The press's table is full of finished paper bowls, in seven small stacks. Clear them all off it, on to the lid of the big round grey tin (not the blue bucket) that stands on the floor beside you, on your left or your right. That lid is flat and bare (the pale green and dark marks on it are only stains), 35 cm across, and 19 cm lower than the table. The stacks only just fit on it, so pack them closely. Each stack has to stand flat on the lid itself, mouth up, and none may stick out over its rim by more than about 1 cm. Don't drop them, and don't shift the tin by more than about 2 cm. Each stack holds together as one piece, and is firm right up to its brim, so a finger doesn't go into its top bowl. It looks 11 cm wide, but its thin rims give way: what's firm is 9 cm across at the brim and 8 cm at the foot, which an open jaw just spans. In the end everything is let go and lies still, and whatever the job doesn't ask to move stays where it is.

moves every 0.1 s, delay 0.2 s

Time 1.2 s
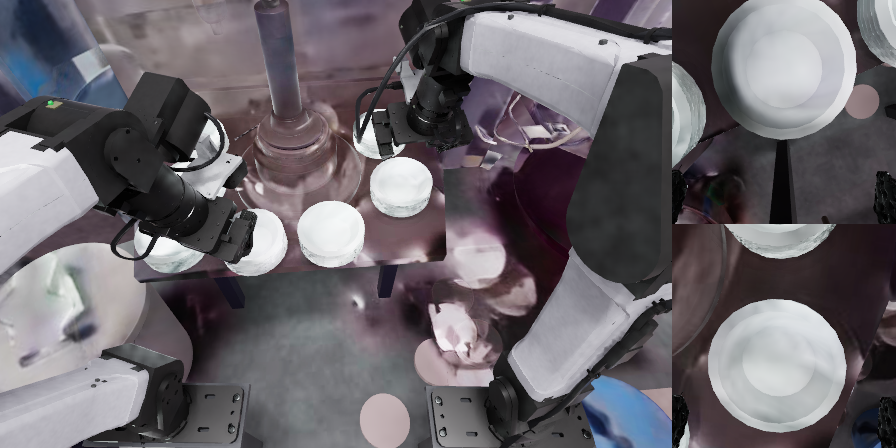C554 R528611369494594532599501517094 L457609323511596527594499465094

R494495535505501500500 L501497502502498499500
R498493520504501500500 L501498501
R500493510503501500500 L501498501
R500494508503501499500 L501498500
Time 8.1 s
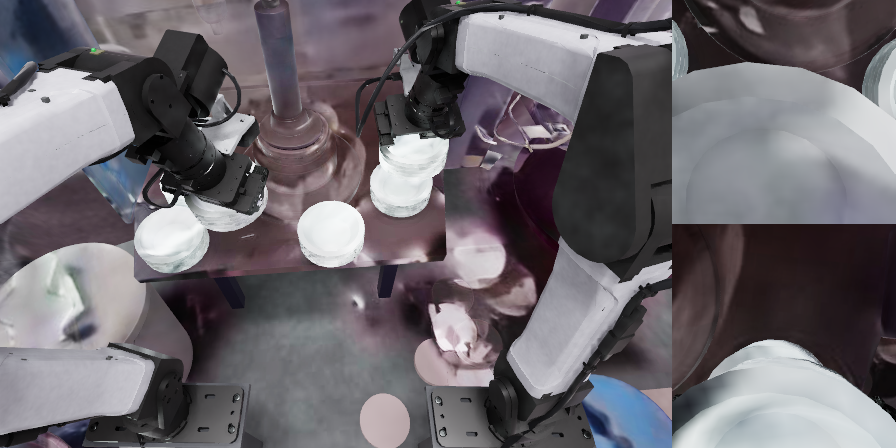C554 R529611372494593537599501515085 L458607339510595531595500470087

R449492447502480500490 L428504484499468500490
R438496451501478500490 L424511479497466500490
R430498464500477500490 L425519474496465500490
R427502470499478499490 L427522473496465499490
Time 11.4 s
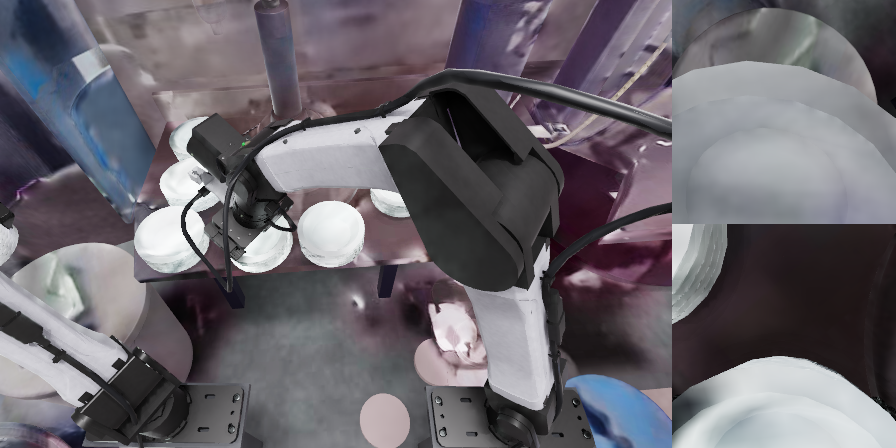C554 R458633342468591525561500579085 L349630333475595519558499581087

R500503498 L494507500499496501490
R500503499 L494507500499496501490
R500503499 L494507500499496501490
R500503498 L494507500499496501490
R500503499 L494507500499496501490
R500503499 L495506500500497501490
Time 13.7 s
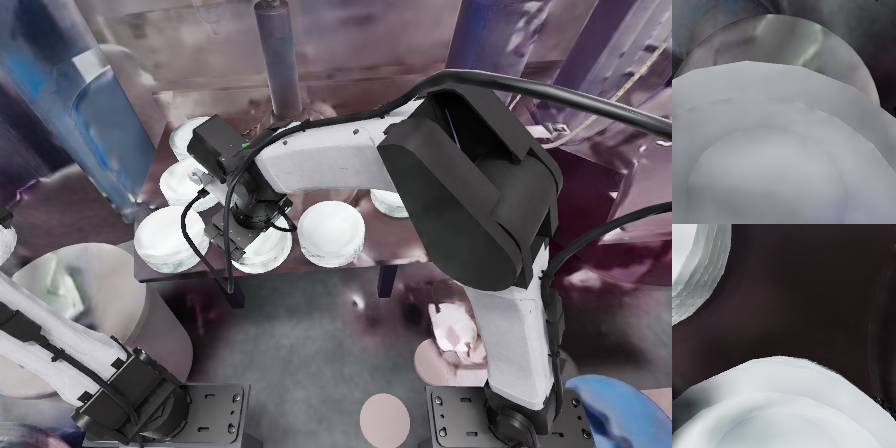C554 R458633342467591525560500580085 L347631333473595519556499583087

R501506498 L506513492499499500490
R501509498 L511524485499498500490
R502509498499500499514 L519542474499496499490
R503509498499500499510 L523548468500495500490
R503494497499500498508 L520547468501495502490
R502472499 L515542471503495505490
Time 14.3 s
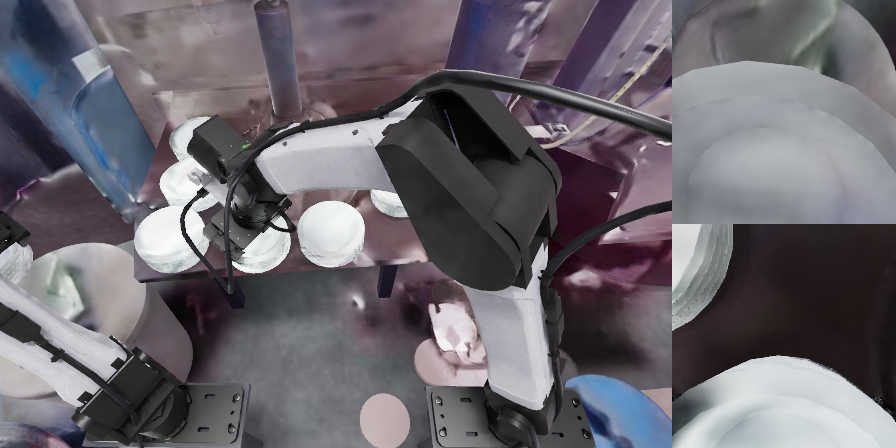C554 R457634342467591525560500580089 L352642327476596515553500585087

R500444501 L511539474504495508490
R499421501 L511543474504495508490
R512409499501504501500 L511546476503496507490
R530407494501507500500 L510549479503497505490
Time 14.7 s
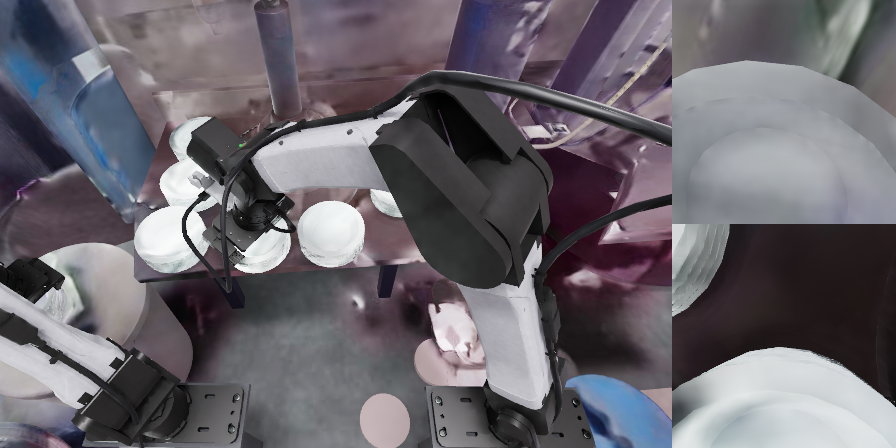C554 R456630342469592523560500580093 L361661314476596513547500588087

R563429488500514499500 L505541488502499505490
R585449487500521499500 L499532496503500505490
R602470487499526498500 L495522502503502505490
R605482488499529497500 L496519503502502504490
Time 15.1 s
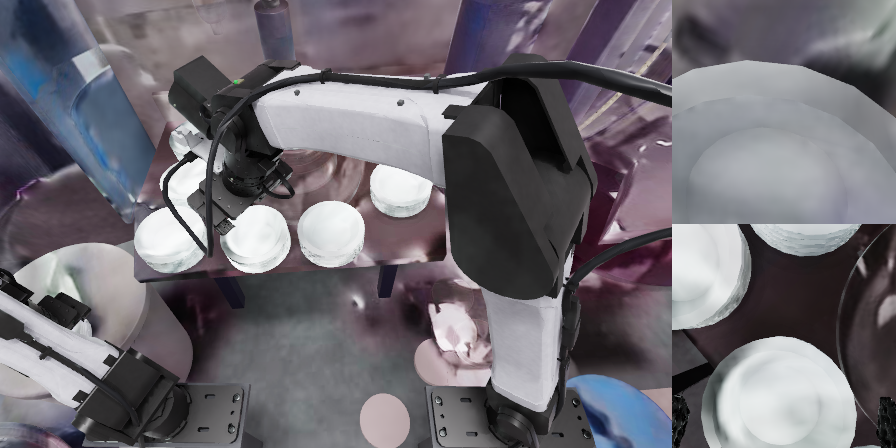C554 R462613341467591525563501578093 L365675308475596512543500590087

R600487489500529498500 L500512501501502502490
R598487489501529499500 L502506501
R598485488502529499500 L502501501
R598484487502530498500 L503501501
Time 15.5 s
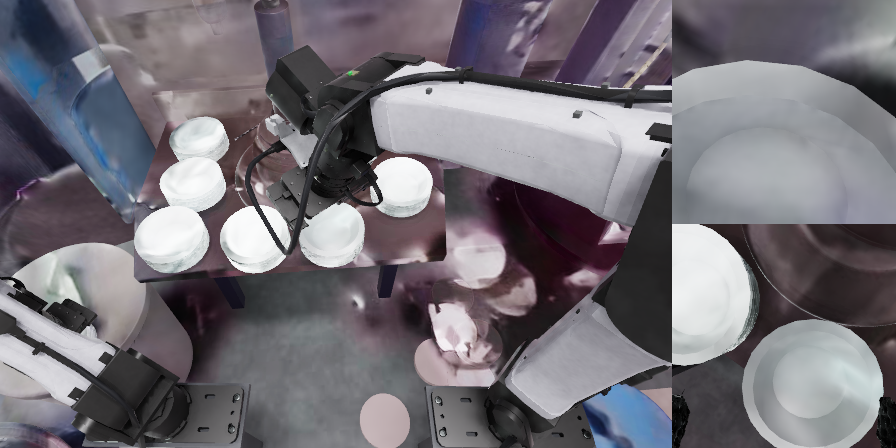C554 R493610338476593529580502559093 L364681308472595513542500591087

R597485483501531498500 L505502500
R597487480500531497500 L505502500
R597488475499532497500 L506502499
R595488472498533497500 L506502499499503499490
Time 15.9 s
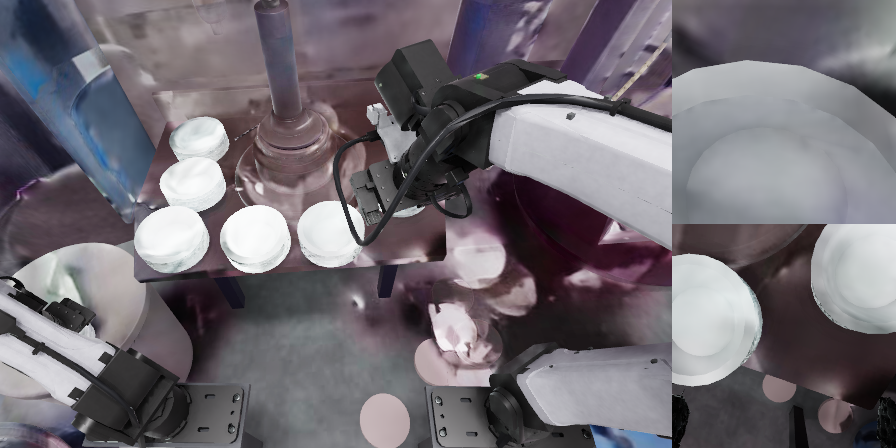C554 R522607337484592537595503532093 L363681308470594514542500591087

R592488468497533497500 L506502499499503499490
R588488465496532497500 L506502499
R584487462495532498500 L506502499
R580485462496532499500 L506502499
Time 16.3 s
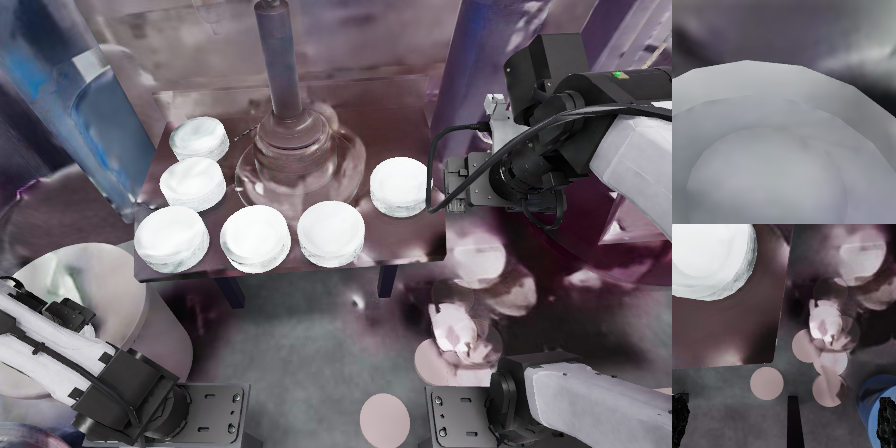C554 R558604333504592540599502487093 L363680308470594514542500591087

R572479465498531500500 L506502499
R565474471500529500500 L506502499
R549476478500522500500 L506502499
R535480481499517500500 L505502499
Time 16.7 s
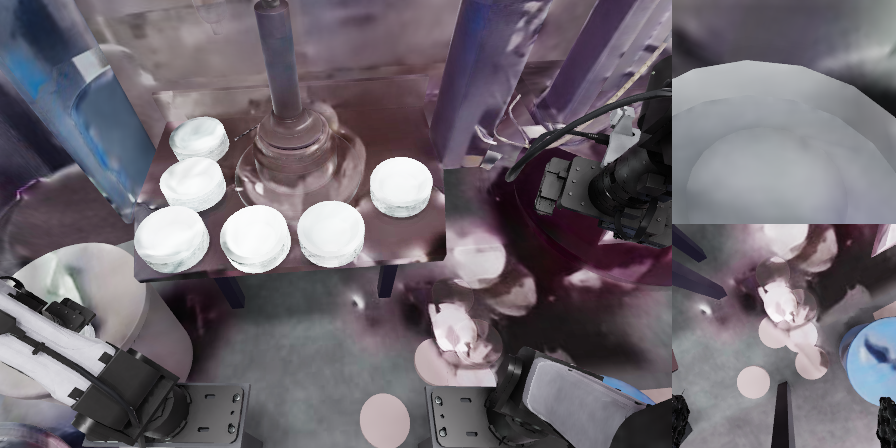C554 R583603324517593532588500453093 L363681308470594514543500590087

R515483486499509500500 L503501500
R503485490500504499500
R497486491
R496487491
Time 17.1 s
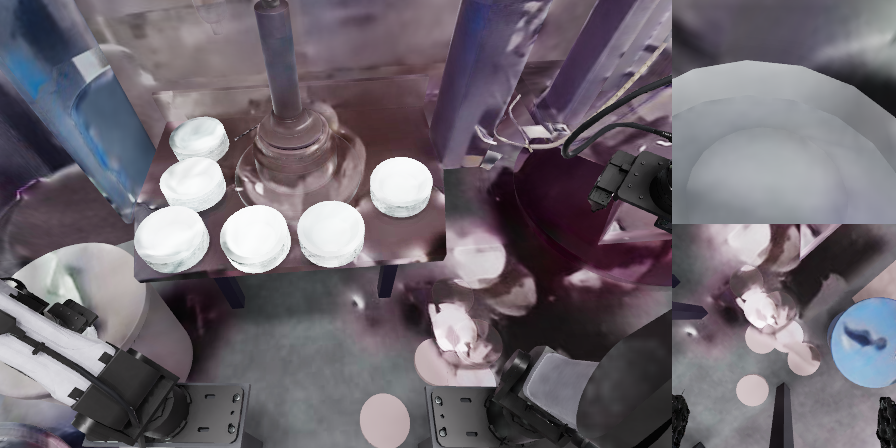C554 R596600321522594528578500438093 L364681308471595514544500590087

R496487491
R496487491
R496487491
R496487491
R497487493
R499488495
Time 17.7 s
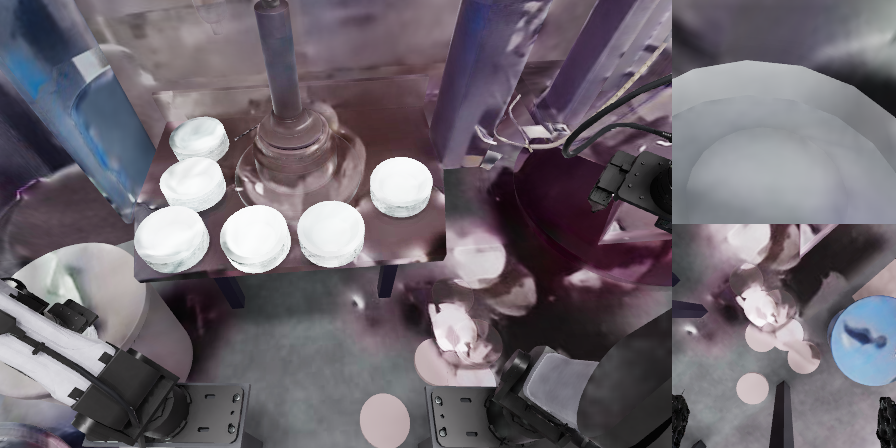C554 R595600320521594527578500438093 L364681308471595514544500590087

R500493496
R500497497
R501498498
R501497498
